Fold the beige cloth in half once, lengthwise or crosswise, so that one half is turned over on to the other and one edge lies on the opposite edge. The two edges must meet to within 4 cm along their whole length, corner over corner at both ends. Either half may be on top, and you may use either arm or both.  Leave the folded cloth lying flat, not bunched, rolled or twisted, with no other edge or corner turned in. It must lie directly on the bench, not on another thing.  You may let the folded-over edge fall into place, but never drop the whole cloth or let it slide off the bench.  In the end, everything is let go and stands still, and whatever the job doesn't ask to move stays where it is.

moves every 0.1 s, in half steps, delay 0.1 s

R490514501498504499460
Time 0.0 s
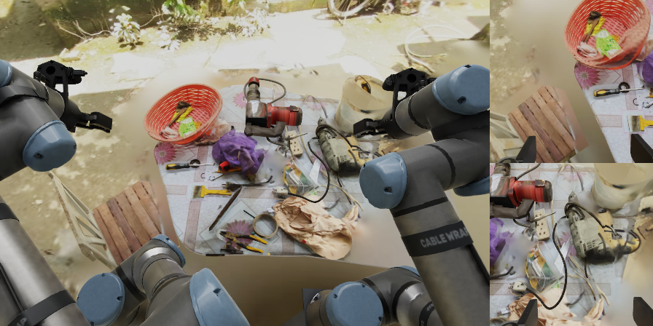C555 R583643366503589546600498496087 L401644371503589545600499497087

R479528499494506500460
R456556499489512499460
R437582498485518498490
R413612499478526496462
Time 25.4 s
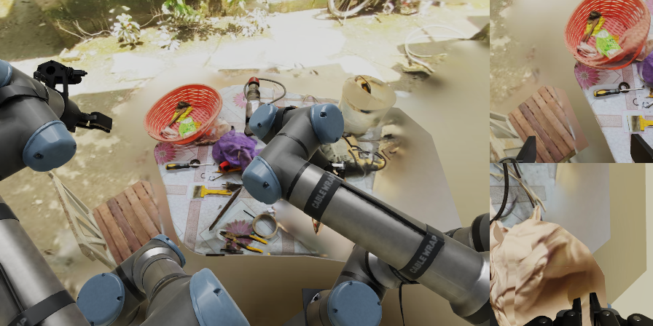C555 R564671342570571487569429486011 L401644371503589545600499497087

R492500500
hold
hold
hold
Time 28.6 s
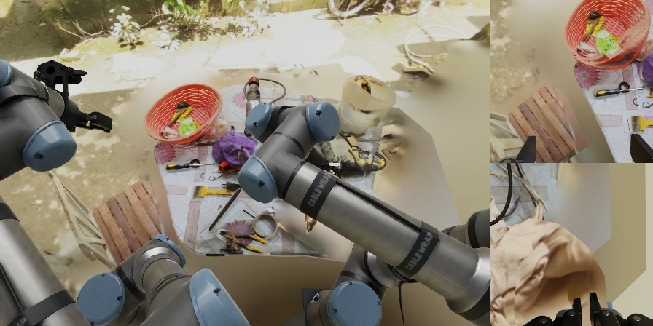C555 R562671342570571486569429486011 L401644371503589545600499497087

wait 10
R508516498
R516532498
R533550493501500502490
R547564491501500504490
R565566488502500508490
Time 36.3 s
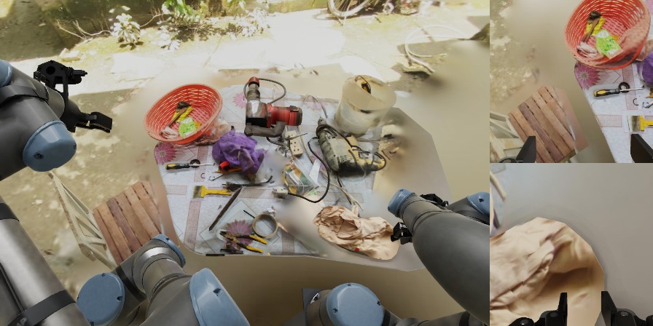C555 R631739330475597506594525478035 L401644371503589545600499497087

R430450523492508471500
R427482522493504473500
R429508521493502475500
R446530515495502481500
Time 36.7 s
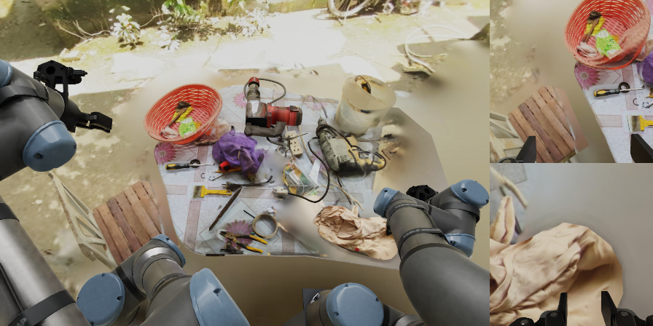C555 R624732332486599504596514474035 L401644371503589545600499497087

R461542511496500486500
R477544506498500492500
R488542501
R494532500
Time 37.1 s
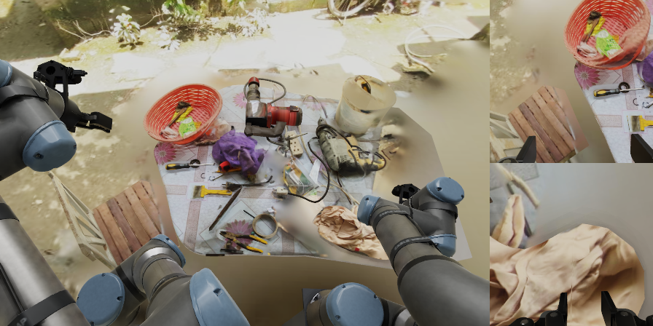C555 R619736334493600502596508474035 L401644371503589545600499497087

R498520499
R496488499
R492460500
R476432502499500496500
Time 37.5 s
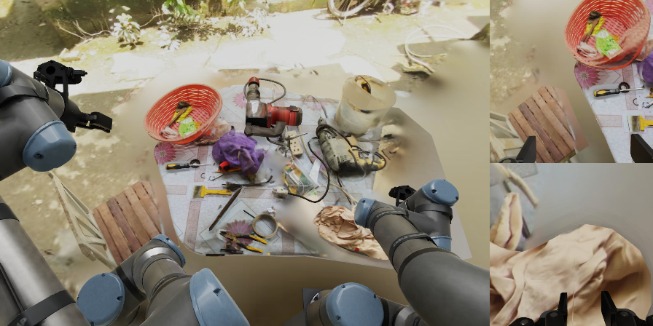C555 R618739334493600502596507474035 L401644371503589545600499497087

R461414509497500490500
R449418512497500488500
R443426511496500486500
R455448508497500488500
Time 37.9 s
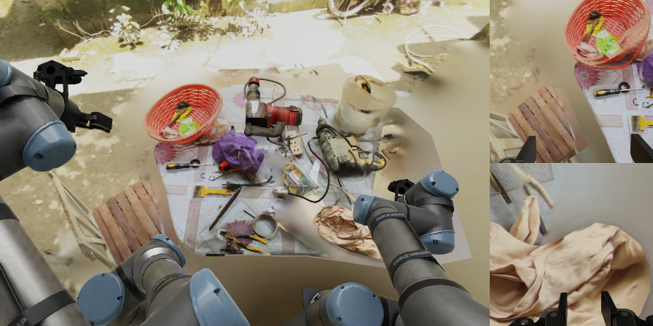C555 R614730335496600501596504474035 L401644371503589545600499497087

R471468506498500492500
R484482502
R492492502
R496496501
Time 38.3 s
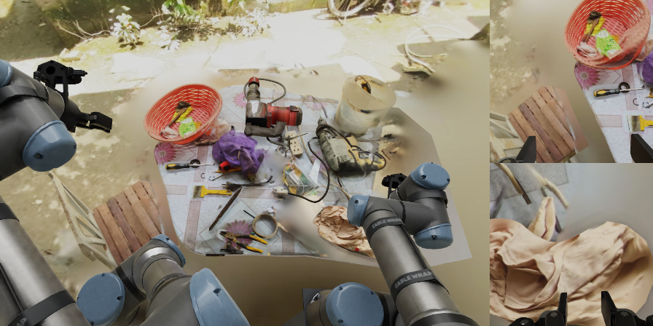C555 R610725336499600500596501474035 L401644371503589545600499497087

hold
hold
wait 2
R485498504499500496500
R468498511498502492500
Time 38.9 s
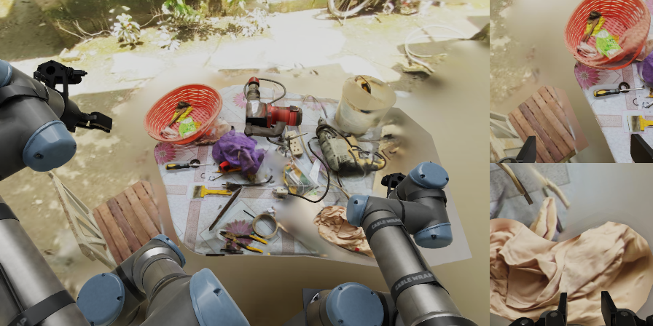C555 R609725336500600500597500474035 L401644371503589545600499497087

R434496522496502486500
R405498530495504481500
R376500538493506475500
R355504546492506469500
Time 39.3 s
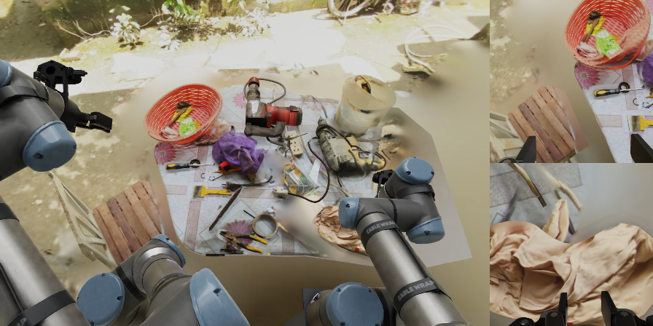C555 R603724339505600499596495473035 L401644371503589545600499497087

R343516549491506467500
R335526549491504467500
R347542546492502469500
R360556542492502471500
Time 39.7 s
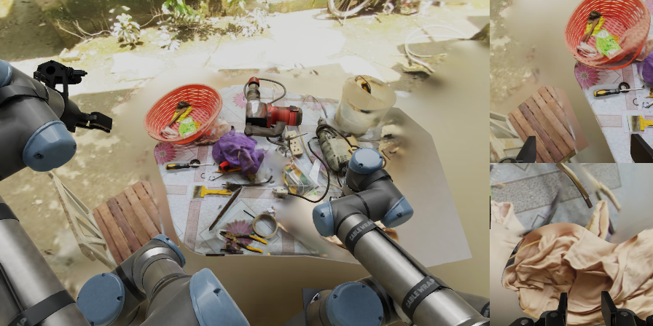C555 R585725345517598495594482471035 L401644371503589545600499497087

R389566533493502475500
R414572526495500481500
R440564516496500485500
R459556511497500490500
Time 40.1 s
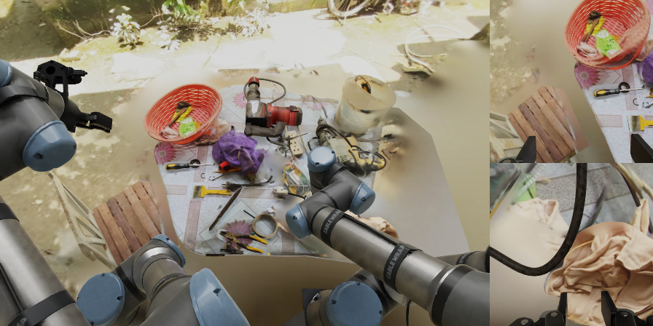C555 R570732349528596491591471471035 L401644371503589545600499497087

R475538507498500494500
R486526504
R494516500
R498510499
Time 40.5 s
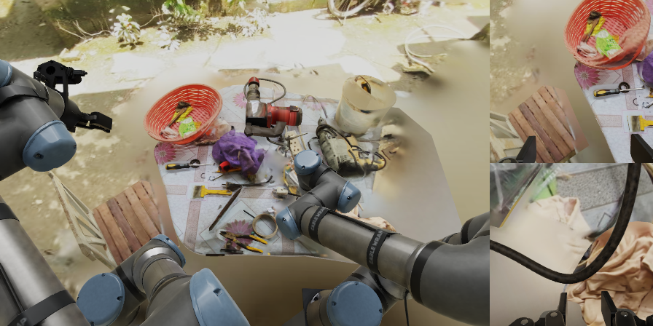C555 R566737350531595491590468472035 L401644371503589545600499497087

R499506498
R501504498
R501502498
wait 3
R502504499
R502506499
R502508499
R500508500
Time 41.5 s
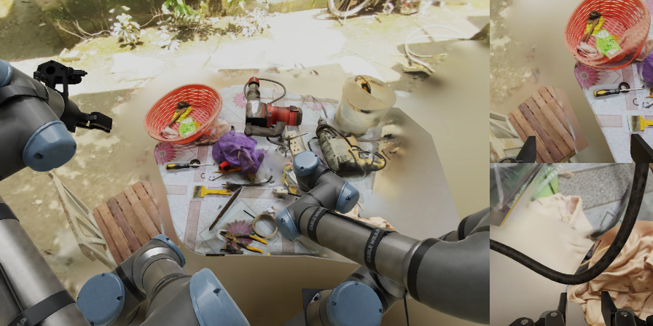C555 R566738350531595491590468472035 L401644371503589545600499497087

R500508500
R500508500
R500508500
R500508500500502500500
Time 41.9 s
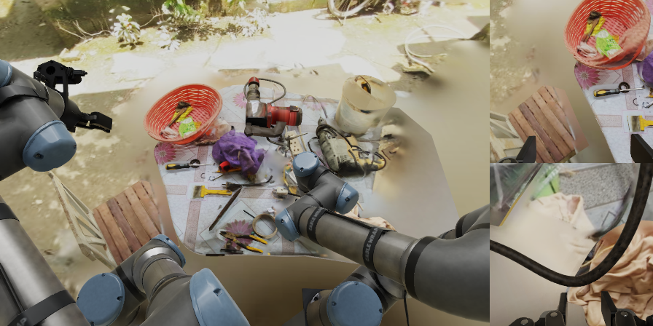C555 R566739350531595491590468472035 L401644371503589545600499497087

R500508500
R500508500
R500508500
R500508500
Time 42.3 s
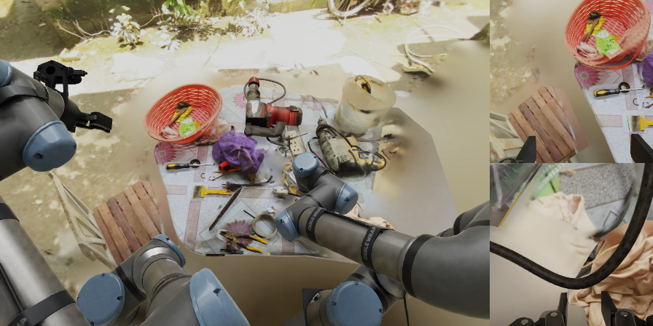C555 R566740350531595491590468471035 L401644371503589545600499497087

R500508500
R500508500
R500508500
R500506500
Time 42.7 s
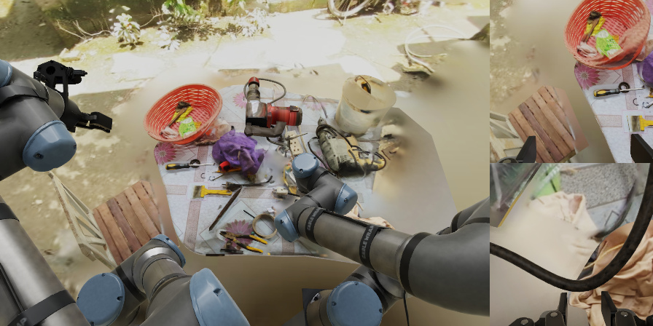C555 R566741350531595491590468471035 L401644371503589545600499497087

R500506500
R500506500
R500506500
R500506500
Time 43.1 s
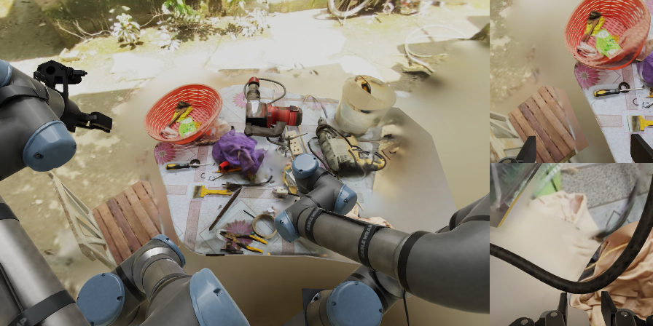C555 R566742350531595491590468471035 L401644371503589545600499497087

R500506500
R502506499
R502506499
R502506499
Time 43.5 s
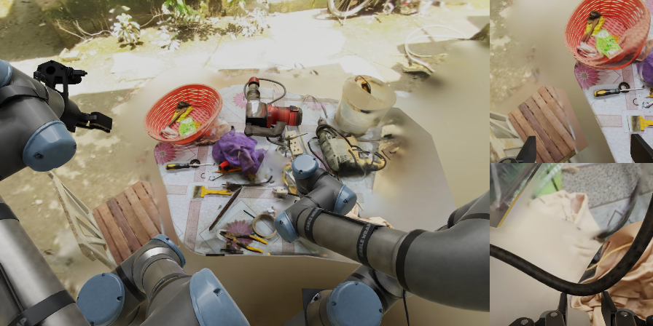C555 R566743350531595491590468471035 L401644371503589545600499497087

R500506500
R500506500
R500506500
R500506500
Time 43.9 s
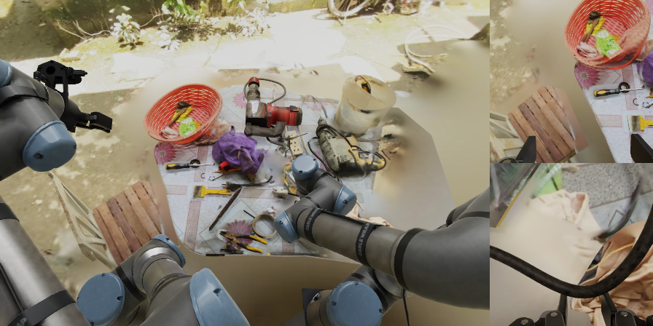C555 R566743350531595490590468471035 L401644371503589545600499497087

R500506500
R500506500
R500506500
R500506500
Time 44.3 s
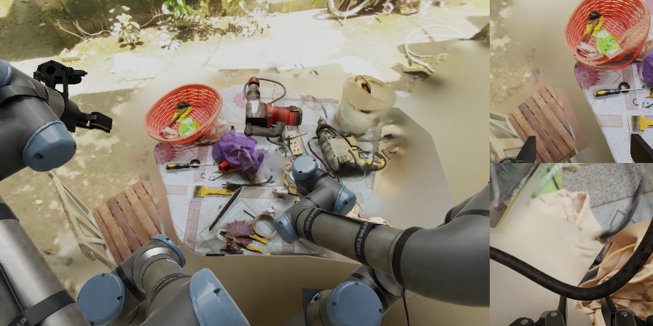C555 R566744350531595490590468471035 L401644371503589545600499497087

R500506500
R500500500
hold
R500498500
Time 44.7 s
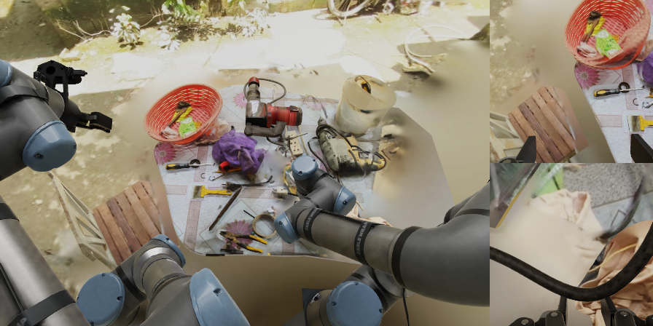C555 R566744350531595490590468471035 L401644371503589545600499497087

R500496500
R500494500
R500494500
R501494502500500500464
R499496502500500500465
R499498502500500500464
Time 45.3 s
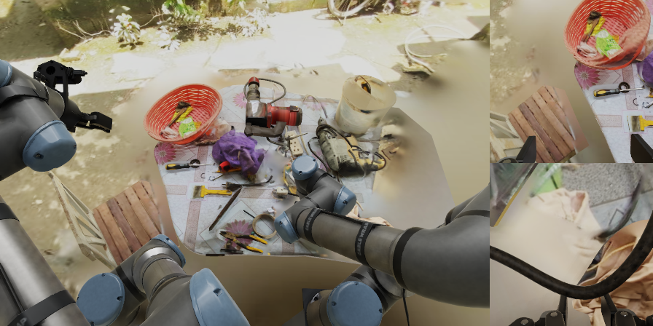C555 R566744350531594490590467471035 L401644371503589545600499497087

hold
R499498502501500502479
R499498502500500500485
R499498502501500502485
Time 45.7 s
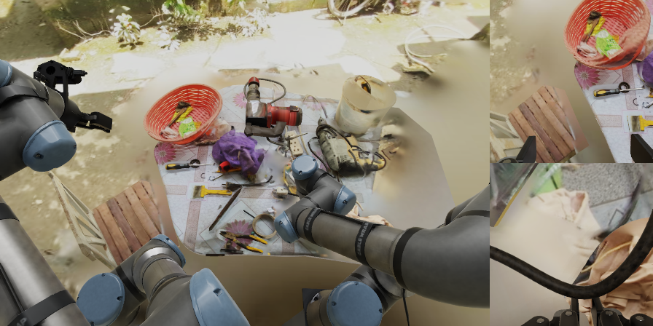C555 R566744350531594490590467471015 L401644371503589545600499497087

R499498502500500500485
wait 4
R499490502504500507490
R498482501506500515490
R499464496510498528490
R501450487513494540490
R504436478516490550490
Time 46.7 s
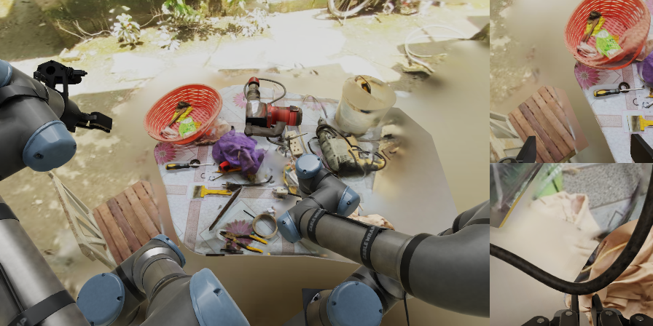C555 R566741350526596492592473471015 L401644371503589545600499497087

R509426471518486557490
R510440475513488546490
R507458479509490533490
R505476488505494519490
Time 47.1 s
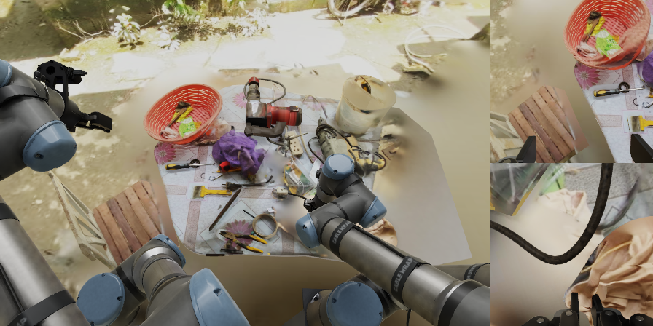C555 R567734348506600499596494474015 L401644371503589545600499497087

R502488493503498510490
R501494496
hold
hold
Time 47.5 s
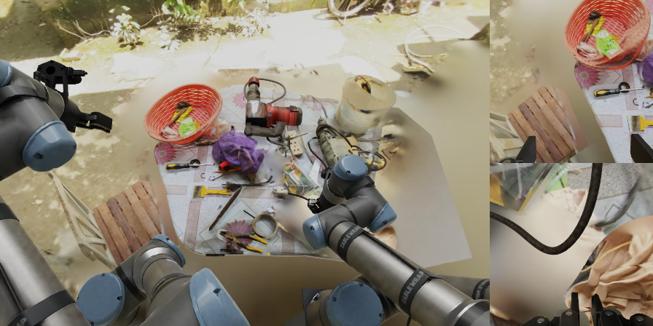C555 R567731347500600500597500475015 L401644371503589545600499497087

hold
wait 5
R508482498504500515490
R514462496509500533490
R525438493515500556490
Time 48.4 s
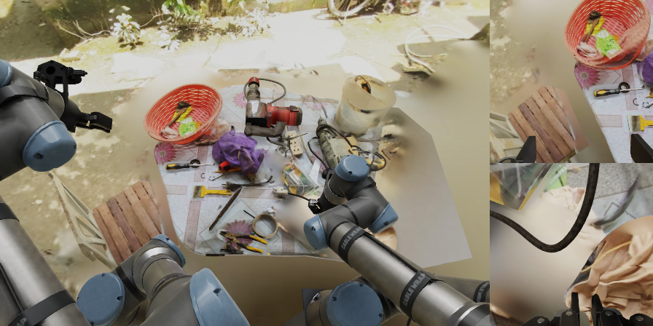C555 R567731346498600500597502475014 L401644371503589545600499497087

R535416491521500575490
R551404488524500589490
R563396487529500598490
R583400486532500601490
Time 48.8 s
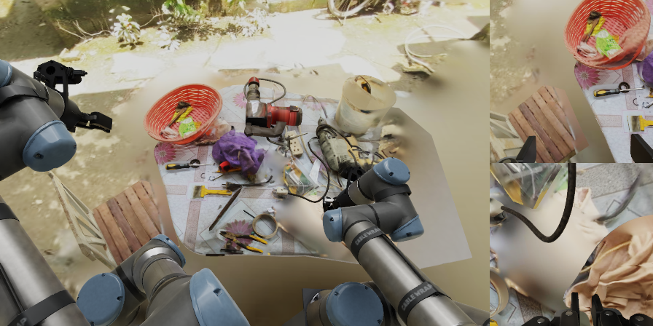C555 R571723344470595506592530476014 L401644371503589545600499497087

R597406482532502603490
R613418482533502605490
R623430481533504605490
R633448480533506605490
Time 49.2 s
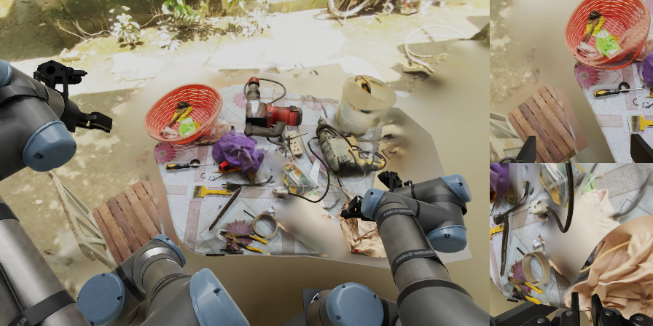C555 R581713341433573513571568482014 L401644371503589545600499497087

R639462479533506605490
R647482476531508606490
R653498475531508606490
R653518475527506600490
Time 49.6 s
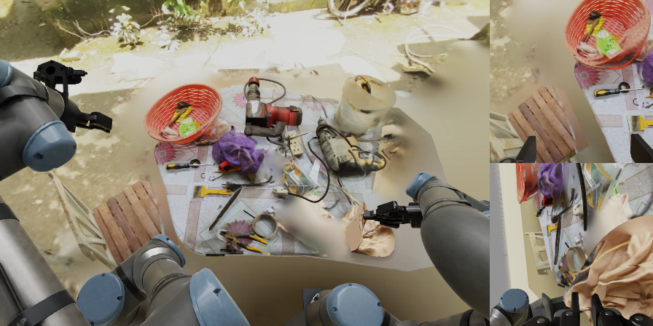C555 R595708338410539520538592490014 L401644371503589545600499497087

R649534476526506595490
R631546479521506577490
R609552483516504560490
R583548486511504541490
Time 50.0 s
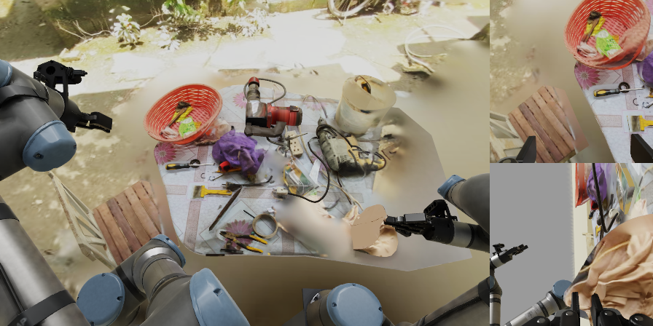C555 R612711335403501524500600499014 L401644371503589545600499497087

R561542489508502529490
R539530491505500517490
R524520496505500509490
R514512496
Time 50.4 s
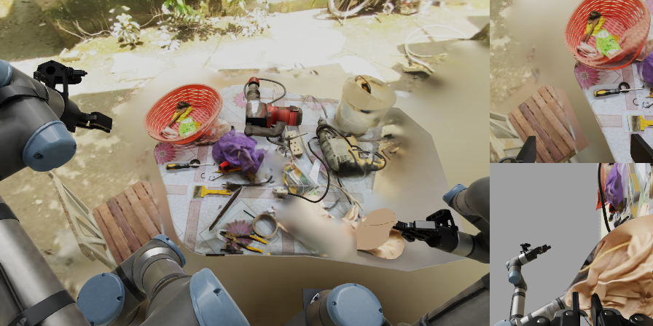C555 R620716334404486525486599503014 L401644371503589545600499497087

R506506498
R504504499
hold
hold
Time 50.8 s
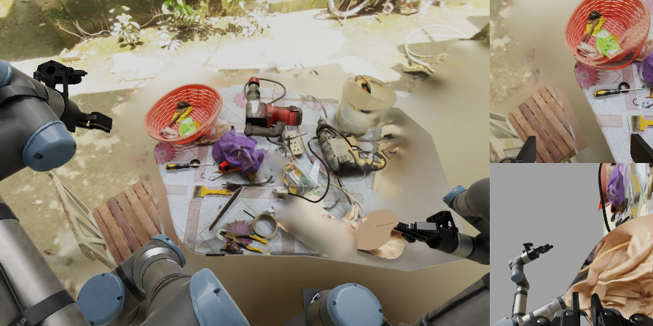C555 R621717334404485525485599504014 L401644371503589545600499497087

hold
L520504497498502499465
L540506495497502497465
L582514490492504494465
L616518485489506491490
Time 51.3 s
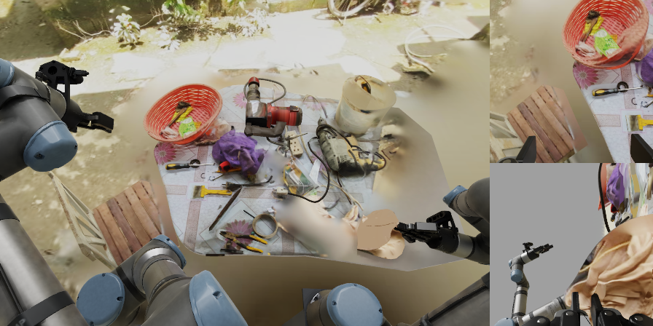C555 R622717334404485524485599504014 L403645371503590544600498496080

L658526480486508487479
L688532476483510484494
L710536472483512482500
L724540470480514481500
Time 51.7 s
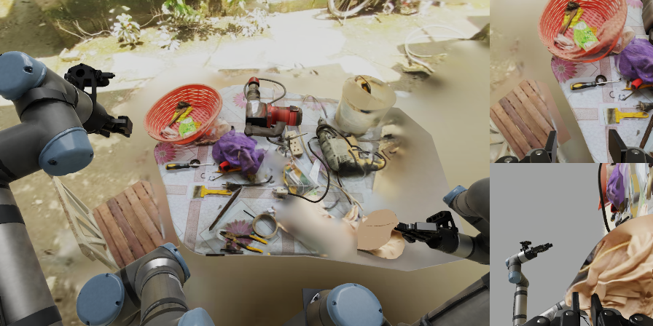C555 R622717334404485524485599504014 L420647369509591540600493493052

L730542468480514481500
L733544465480514481500
L733546465478514481500
L735546463478514481500
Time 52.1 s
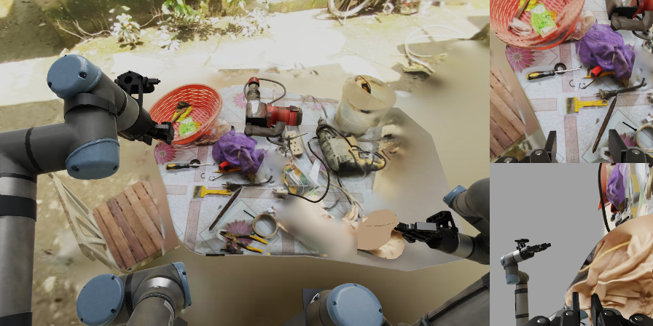C555 R622717334404485524485599504014 L447652366519593532598484488052

L735550463478514481495
L735550463480512481495
L735552463480512481486
L734554461480512481486
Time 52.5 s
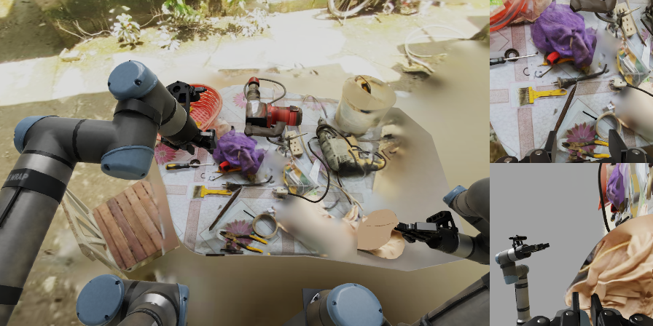C555 R622717334404485524485599504014 L472657363527594523596476485052

L733558459480512481482
L732562460480514481482
L731566458480514481481
L729572458480514481482
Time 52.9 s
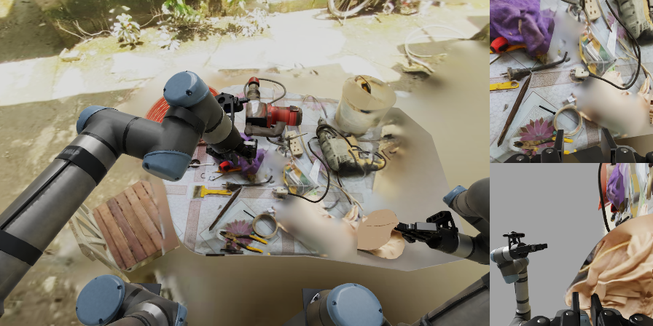C555 R622717334404485524485599504014 L499664359535592514593467483038

L727578459480514481480
L725584457480512481482
L721592458480512481480
L718598457480512481482
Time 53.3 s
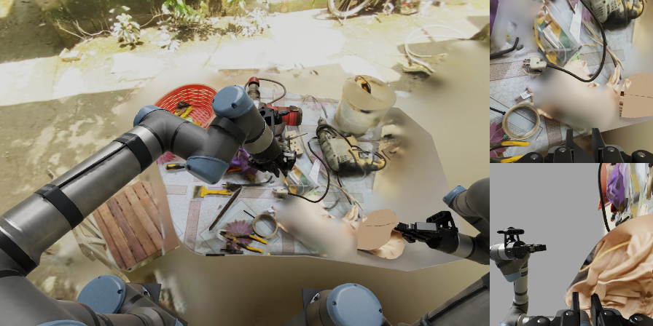C555 R622717334404484524485599504014 L530674354544590503588457480017

L713606458483512484486
L707612460484510486488
L699618460487510489500
L693622462489508491500
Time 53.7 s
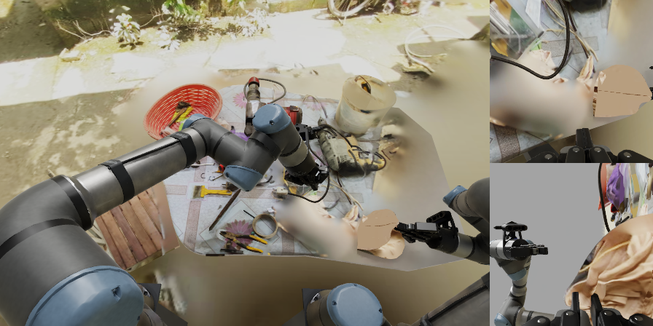C555 R622717334404485524485599504014 L556686349551586494584449480001

L685622462492506492500
L681622463492506492500
L674616463494504493500
L670612462494504493500
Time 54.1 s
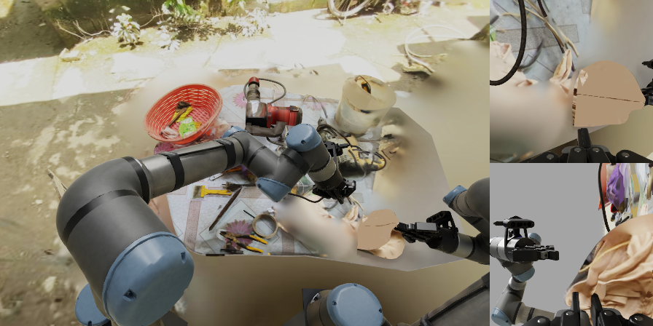C555 R622717334404485524485599504014 L578700345553584489581446480000

L659602461495504495500
L649592461495502495500
L632578466
L616566468
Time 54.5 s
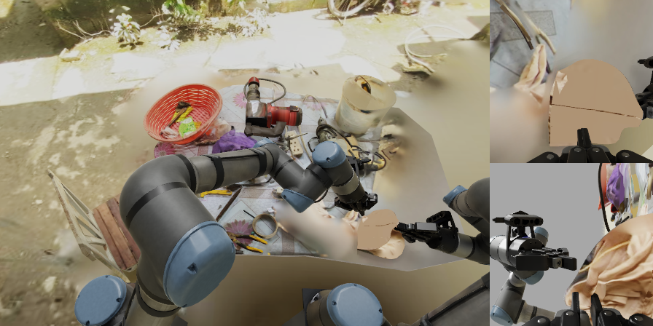C555 R622717334404485524485599504014 L597712341555582486580443480000

L591550475
L569538481
L546526487
L529516492
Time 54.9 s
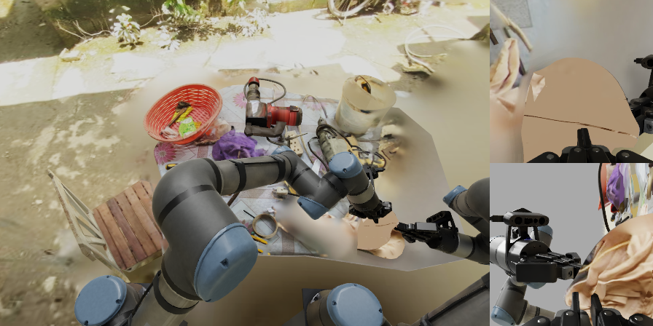C555 R622717334404485524485599504014 L609719337556582486579442480000

L515510496
L508506498
L504504499
hold
